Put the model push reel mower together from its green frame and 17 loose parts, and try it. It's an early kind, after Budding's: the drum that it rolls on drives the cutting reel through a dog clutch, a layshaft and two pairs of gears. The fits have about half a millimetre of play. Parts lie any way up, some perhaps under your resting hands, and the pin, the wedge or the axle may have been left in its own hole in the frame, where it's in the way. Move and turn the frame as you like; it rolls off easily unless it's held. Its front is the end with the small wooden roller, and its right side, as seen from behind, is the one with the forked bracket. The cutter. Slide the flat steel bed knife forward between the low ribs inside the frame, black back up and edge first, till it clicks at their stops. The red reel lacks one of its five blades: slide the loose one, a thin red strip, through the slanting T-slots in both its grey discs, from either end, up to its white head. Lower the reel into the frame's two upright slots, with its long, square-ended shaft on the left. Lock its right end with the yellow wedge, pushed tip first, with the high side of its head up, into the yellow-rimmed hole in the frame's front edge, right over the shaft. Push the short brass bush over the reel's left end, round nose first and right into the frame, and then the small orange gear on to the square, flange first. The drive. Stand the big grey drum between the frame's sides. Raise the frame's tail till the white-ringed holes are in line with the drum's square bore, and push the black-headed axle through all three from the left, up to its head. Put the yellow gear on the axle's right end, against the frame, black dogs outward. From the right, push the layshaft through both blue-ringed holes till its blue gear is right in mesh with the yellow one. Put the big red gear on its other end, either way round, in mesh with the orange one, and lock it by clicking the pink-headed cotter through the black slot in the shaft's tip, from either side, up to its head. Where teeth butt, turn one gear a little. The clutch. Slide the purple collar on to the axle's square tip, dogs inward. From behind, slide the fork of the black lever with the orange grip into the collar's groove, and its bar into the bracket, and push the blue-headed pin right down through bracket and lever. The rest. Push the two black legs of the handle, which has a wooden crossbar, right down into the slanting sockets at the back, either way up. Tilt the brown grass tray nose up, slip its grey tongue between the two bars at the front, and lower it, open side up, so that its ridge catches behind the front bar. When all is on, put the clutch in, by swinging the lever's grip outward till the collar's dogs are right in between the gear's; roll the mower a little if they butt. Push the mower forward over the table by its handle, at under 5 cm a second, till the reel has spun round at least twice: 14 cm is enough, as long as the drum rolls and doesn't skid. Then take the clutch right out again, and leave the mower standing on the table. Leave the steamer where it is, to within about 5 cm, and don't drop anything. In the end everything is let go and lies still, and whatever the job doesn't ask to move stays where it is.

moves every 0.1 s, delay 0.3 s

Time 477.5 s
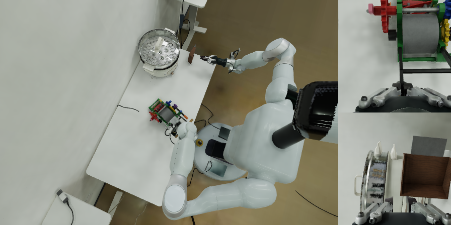C577 R558805433404500526501600502024e658721390 L507802291480596518571502570006e504688201

R492501506e508510493
R495501506
R495502505
R494502505
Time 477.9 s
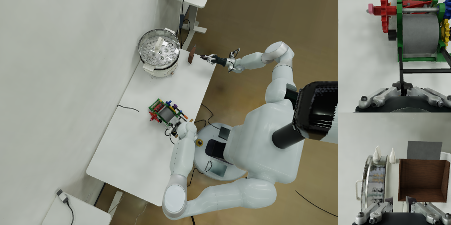C577 R556806435404500526500600501024e659725388 L507802291480596518571502570006e504688201

R495501504e506509493
R497500502e507508494
R502501503
R501503501
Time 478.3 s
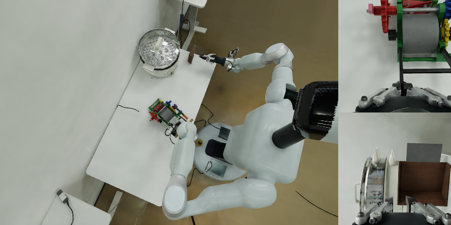C577 R554806436403500526500600501024e660727386 L507802291480596518571502570006e504688201

R500502501
R500502501
hold
hold
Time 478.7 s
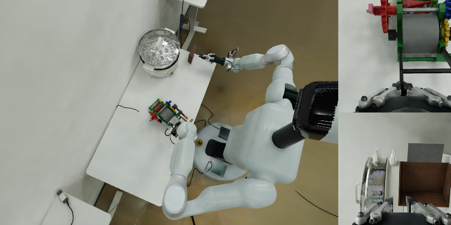C577 R554806436404500527500600501024e661728385 L507802291480596518571502570006e504688201

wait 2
R492499507
R483499513499499501500
R480497514
R482498512e497517493
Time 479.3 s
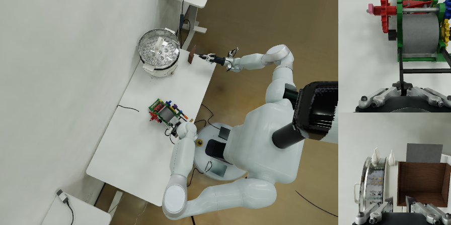C577 R554807437403501526502600501024e660729385 L507802291480596518571502570006e504688201

R486498508e500515492
R491498507
R492501503
R491500502
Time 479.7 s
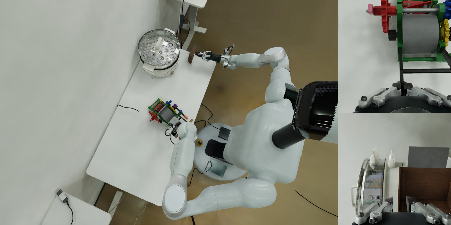C577 R546806442403500525500600501024e658734384 L507802291480596518571502570006e504688201

R491499502
R494499501e501509494
R494500501e502510493
R495501503
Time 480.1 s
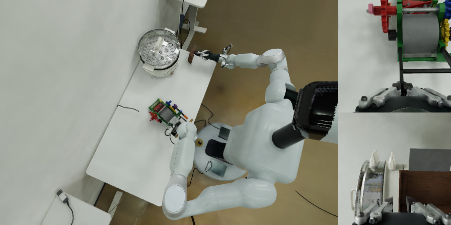C577 R543806443403500525500600501024e657736383 L507802291480596518571502570006e504688201

R495501501
R496499500
hold
hold
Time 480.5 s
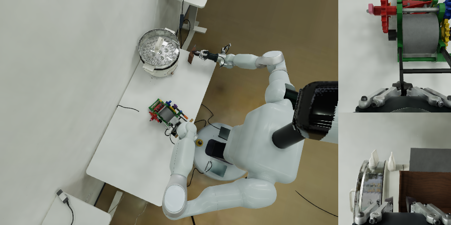C577 R541806443403500525500600500024e657739381 L507802291480596518571502570006e504688201

hold
R500500500500499500476
R500500500500499500476
R500500501500500500486
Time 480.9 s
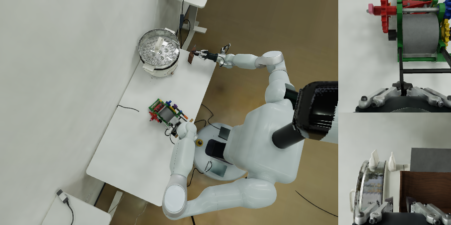C577 R541806444403500525500600500024e656739381 L507802291480596518571502570006e504688201

hold
hold
hold
hold
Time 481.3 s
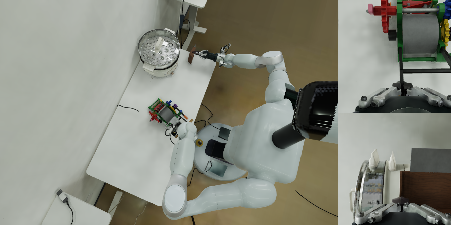C577 R540806444403500525500600500002e657737382 L507802291480596518571502570006e504688201

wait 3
R500486500
R500471500501500499499
R500465500510500496499
R499467499516500492499e519465509
R498471495517500491499e517465508
R497469496517500492499
R496472494517499490499
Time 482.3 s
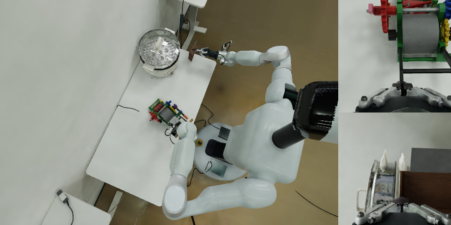C577 R540796443404503526507599512002e661727385 L507802291480596518571502570006e504688201

R496471495518499490499
R495470494518498490499
R495471493517498490499
R494471492517498490499
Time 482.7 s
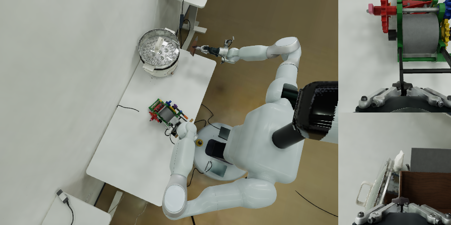C577 R539784443405509529519591536002e664711389 L507802291480596518571502570006e504688201

R493474491517498490499
R492475490517497490499
R491475489517497489499
R488477487517497489499
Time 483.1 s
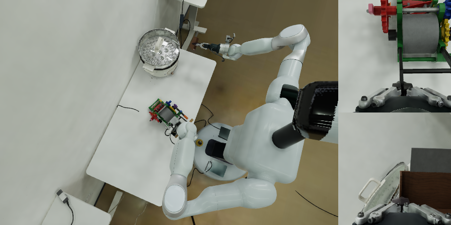C577 R537773441406514531531576557002e661693393 L507802291480596518571502570006e504688201

R485478484517496490499
R482481483517496490499e481468499
R481483482517496490499e480472499
R479488479516496490499
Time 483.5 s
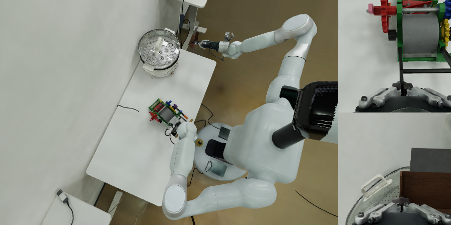C577 R533765437408521533539554575002e655677393 L507802291480596518571502570006e504688201

R479491479516496490499
R478493477516495490499
R477495477516494489499e489494500
R477497476516494489499e495500501
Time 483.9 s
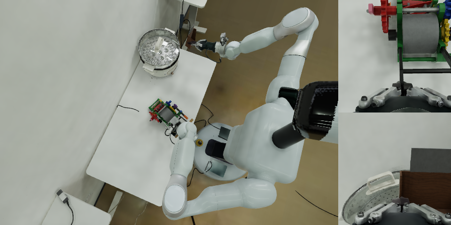C577 R525760431410526536542528586002e648668393 L507802291480596518571502570006e504688201

R477493480515496492499
R477497477515494490499
R477499476515493489499e473488498
R477500476515493489499e474490497
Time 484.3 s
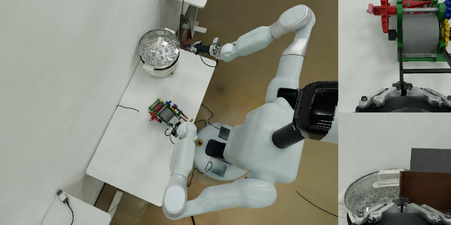C577 R516759423413532537539497592002e639663393 L507802291480596518571502570006e504688201

R477498477515494490499
R476499476515493489499
R476500475515492488499
R477500476515492488499
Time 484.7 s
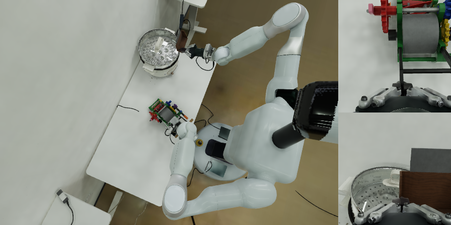C577 R509759417416537539531474591002e628658391 L507802291480596518571502570006e504688201

R476500475515492489499e462485485
R476500476515491489499e464487484
R477500476514491489499
R476498478515492489499
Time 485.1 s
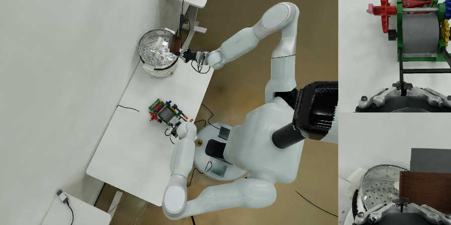C577 R500759408419544540513448584002e610650384 L507802291480596518571502570006e504688201

R476498477515491489499
R476499477514491489499
R476500478514491488499
R476501477514490488499
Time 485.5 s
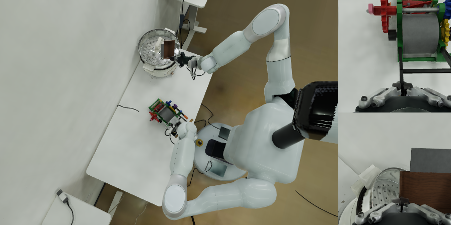C577 R493759401422548541497433574002e598645377 L507802291480596518571502570006e504688201

R476500477514490489499e473494475
R476501478514490489499e475497476
R476502477513490489499
R476503477513490489499
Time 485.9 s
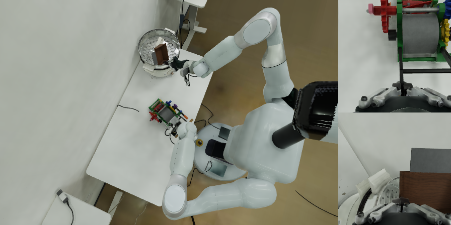C577 R485760394427553542476421557002e586641366 L507802291480596518571502570006e504688201

R476504477513490489499
R477507478513489488499e482506486
R477509478512489488499e484510491
R480514481510490489499
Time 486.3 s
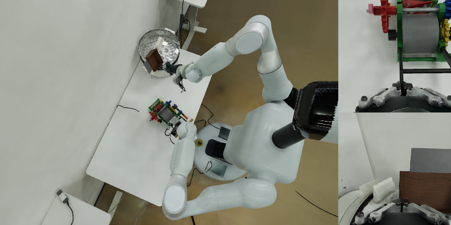C577 R476761386431558543453419534002e576641356 L507802291480596518571502570006e504688201

R482517482512489489499
R485521485512489488499e479515485
R488524488512489488499e481518491
R490526489510489489499
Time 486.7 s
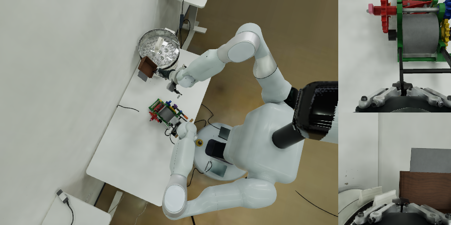C577 R469766380434562543438423516002e569644350 L507802291480596518571502570006e504688201

R491528489510488488499
R492528492511488487499e483519490
R493527493511488488499e486521496
R495529493509489489499
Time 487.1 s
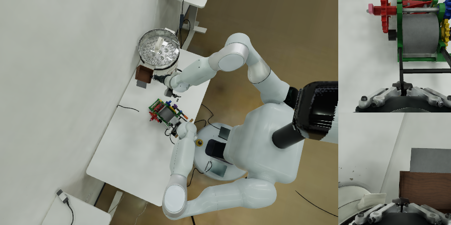C577 R465776376439566543424435493002e561650344 L507802291480596518571502570006e504688201

R497530493510488488499
R496529494510487487499e489523499
R496529494509488488499e491524506
R496529494508489489499
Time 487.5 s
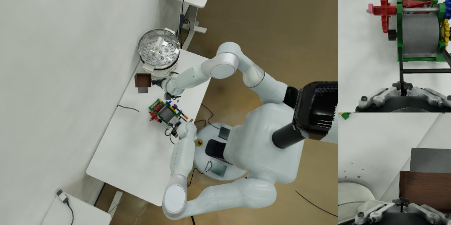C577 R463788375444570544417455467002e555659341 L507802291480596518571502570006e504688201

R498531493508488488499
R497530493508487487499e493526504
R497529493507488488499e494526506
R498518495504493494499
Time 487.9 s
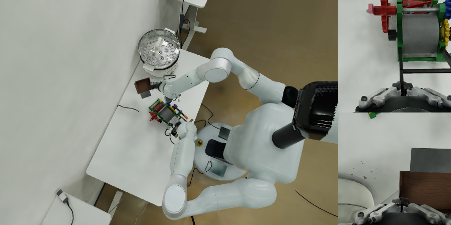C577 R462797374449573545418473449002e552666341 L507802291480596518571502570006e504688201

R500517495503494494499
R499517495504492492499e498516505
R499517495504492493499e499517507
R500513495502496496499
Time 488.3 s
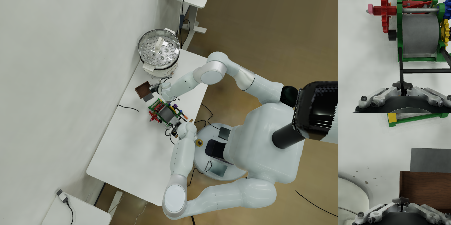C577 R461806372453576544424491436002e550675342 L507802291480596518571502570006e504688201

R502510495501498498499
R502508493501498498499e503509511
R504508493e505511516
R504509493499499499499
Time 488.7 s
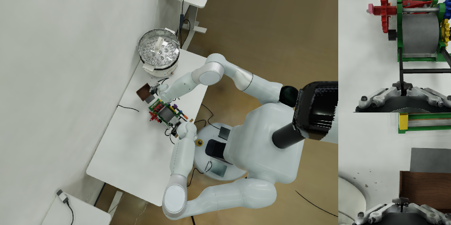C577 R461810371455577544427497431002e549679344 L507802291480596518571502570006e504688201

R504508494
R504508493500498498499e504510511
R503506494e505511515
R503506496
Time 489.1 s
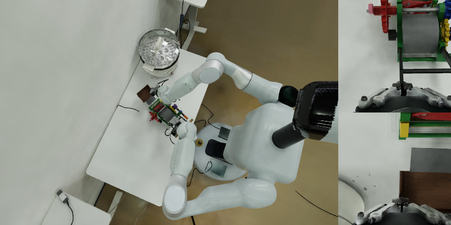C577 R462813370455577544429499430002e550682347 L507802291480596518571502570006e504688201

R502503498
R501502498
R500501498
R500501498
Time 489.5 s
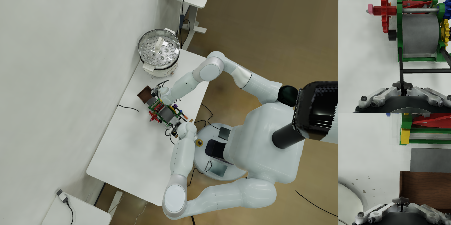C577 R463814369455578544430500429002e551684350 L507802291480596518571502570006e504688201

R501501498
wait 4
R503503499501500501499
R506504499502500501499
R508506496
R507505494e505511513
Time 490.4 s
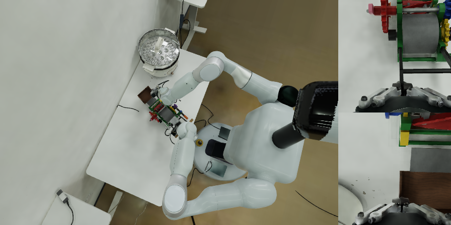C577 R463814368455577544430500429002e552684351 L507802291480596518571502570006e504688201

R506505493e507513516
R509507493
R507505494
R505504494
